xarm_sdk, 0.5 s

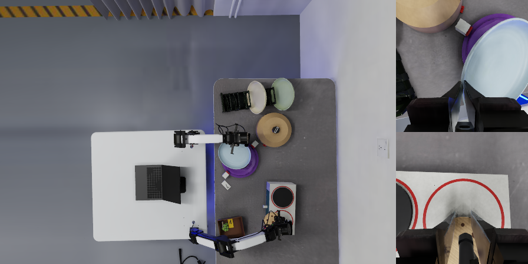R 526 -211 112, 50 0 -87, -1 -100 0, 22. L 258 285 164, 25 -6 -97, -19 -98 1, 3. Camera 63 333 2005, -1 0 -100, 100 -2 -1
right.set_servo_cartesian([526.4, -210.7, 112.4, -179.8, -30.0, -0.9])
right.set_gripper_position(216)
left.set_servo_cartesian([258.0, 284.6, 163.9, 179.2, -15.1, -10.9])
left.set_gripper_position(30)

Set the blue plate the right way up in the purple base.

right.set_servo_cartesian([521.4, -211.7, 105.6, -180.4, -28.4, -0.7])
right.set_gripper_position(218)
left.set_servo_cartesian([243.8, 252.8, 126.4, 163.8, -11.5, 11.3])
left.set_gripper_position(0)
